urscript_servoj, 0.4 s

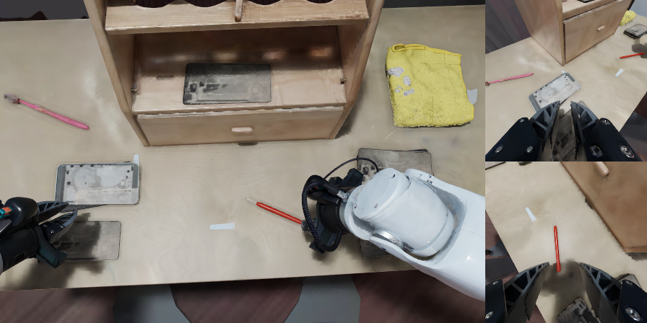R joints -22 -27 0 -116 68 56 3, 369 -140 84, 18 29 -94, 85 -52 0, 48. L joints 119 -34 -109 -116 -29 42 -39, 374 293 114, 51 -41 -76, -63 -77 -1, 19. Camera 234 8 835, 30 -3 -96, -4 -100 2
servoj([-0.3843, -0.4796, -0.0087, -2.0303, 1.1864, 0.9841, 0.0569]) # right
rq_move(104) # right
servoj([2.0833, -0.5904, -1.8944, -2.0251, -0.5040, 0.7354, -0.6764]) # left
rq_move(197) # left

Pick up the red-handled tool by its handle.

servoj([-0.2813, -0.5178, -0.1423, -2.0105, 1.1686, 0.9288, 0.0969]) # right
rq_move(105) # right
servoj([2.0991, -0.5595, -1.8908, -2.0216, -0.5435, 0.7210, -0.6493]) # left
